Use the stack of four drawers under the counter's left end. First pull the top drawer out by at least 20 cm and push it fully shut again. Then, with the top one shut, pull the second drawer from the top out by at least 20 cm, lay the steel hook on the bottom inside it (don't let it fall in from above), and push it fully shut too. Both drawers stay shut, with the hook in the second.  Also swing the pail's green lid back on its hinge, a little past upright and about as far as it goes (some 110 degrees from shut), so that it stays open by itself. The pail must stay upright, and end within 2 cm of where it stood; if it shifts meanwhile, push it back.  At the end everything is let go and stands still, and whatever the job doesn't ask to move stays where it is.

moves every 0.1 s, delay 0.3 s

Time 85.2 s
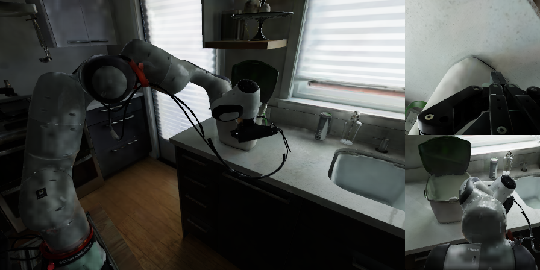C527 R547612456511584553401516495002e435521376

R501520530506498505499
R492507527504496503500
R491498518503497502499
R492496509502498502499
R491497506501498503500
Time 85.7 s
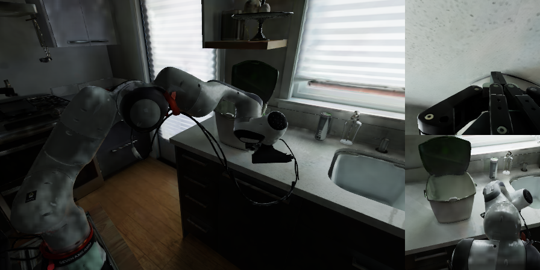C527 R560626459503573568400502503001e452537377

R490500505501498503499
R490501504501498503499
R492501503
R495501501
R497501500
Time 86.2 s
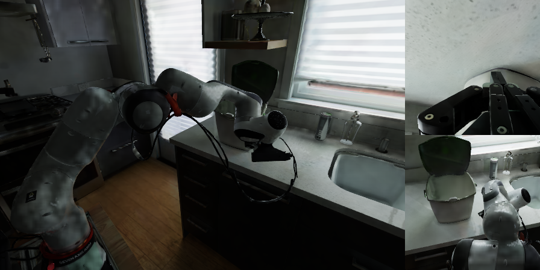C527 R559626462502572569400501501001e453538378

R498501499
hold
hold
R499500504501498500499
R500500510501495500500
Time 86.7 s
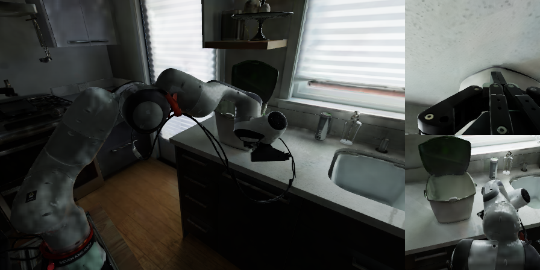C527 R558626462500572569400500500001e453538378

R501500516502492500499
R505501520503490499499
R507502518502491498499
R508503514501492498500
R507503510500494498499
R505502508500496497499
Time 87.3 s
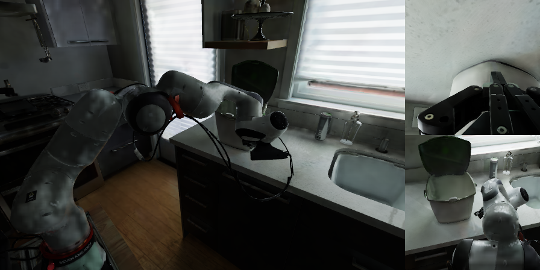C527 R556625467494570571400498494001e454540378

R504502507499497497499
R502501507499497497499
R502501508498498497499
R502501509498498497499
R501501511498498497500
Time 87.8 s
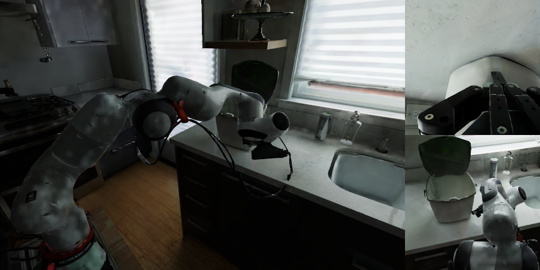C527 R556626471491568573401497490001e456545380

R501502512498498498499
R501502513498499498499
R501502513
R502502510
R504501507
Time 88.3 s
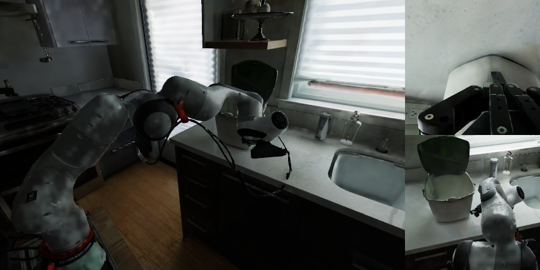C527 R555626474490568572401498489001e456545380

R505501505
R506501504
R508500496
R511498488
R514495479498501498514
